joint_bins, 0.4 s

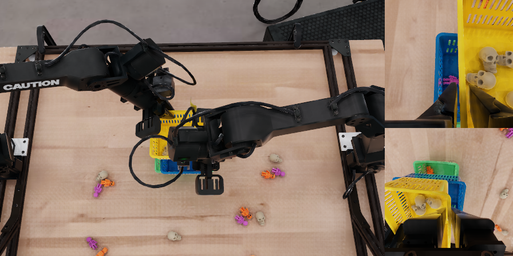R joints 6 110 98 -62 9 3, -20 -34 172, 13 30 -95, -99 -1 -14, 5. L joints 18 99 79 -37 16 10, 87 28 173, -11 -58 -81, -99 -1 14, 5. Camera -271 -28 1006, 36 0 -93, -2 -100 -1

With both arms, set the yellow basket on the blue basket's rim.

128 129 124 133 128 128 0 127 128 123 133 127 127 0
